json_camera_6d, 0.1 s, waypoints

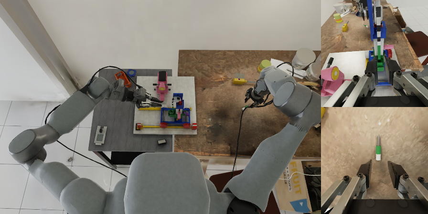R 464 -14 1272, 0 38 92, 58 75 -31, 33. L -1 -15 1143, 88 23 42, -4 91 -41, 13. Camera 1229, -1 -40 -91
{"right": {"position": [0.464, -0.014, 1.272], "rotation": [0.815, -0.535, 0.225, 0.580, 0.753, -0.312], "gripper": 0.033}, "left": {"position": [-0.001, -0.015, 1.143], "rotation": [0.478, -0.344, -0.809, -0.038, 0.911, -0.410], "gripper": 0.013}}

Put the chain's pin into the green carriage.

{"right": {"position": [0.465, -0.015, 1.278], "rotation": [0.814, -0.535, 0.227, 0.581, 0.753, -0.310], "gripper": 0.034}, "left": {"position": [-0.001, -0.015, 1.143], "rotation": [0.482, -0.338, -0.808, -0.037, 0.914, -0.404], "gripper": 0.013}}
